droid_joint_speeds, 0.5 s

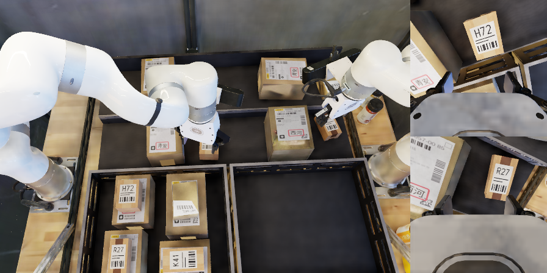R joints 139 49 -166 18 8 63 34, 113 -324 181, 4 1 -100, 39 -92 1, 70. L joints 14 6 -6 61 -6 56 -56, 49 65 161, -10 4 -99, -36 -93 0, 81. Camera -321 50 988, 43 0 -90, -4 -100 -2

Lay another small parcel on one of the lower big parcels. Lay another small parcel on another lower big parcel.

[-0.20, -0.19, -0.06, -0.34, 0.01, -0.44, 0.01, 0.21, 0.06, 0.28, 0.09, 0.13, -0.17, -0.15, -0.28, 0.07]
